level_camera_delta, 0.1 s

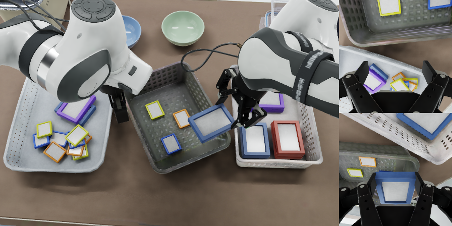R 134 730 395, -33 93 -14, 46 4 -88, 66. L -133 728 428, -3 100 7, 28 7 -96, 87. Camera 858, -1 88 48, 100 1 0

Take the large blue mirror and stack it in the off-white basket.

R523504514500474501485 L455502499503479494501
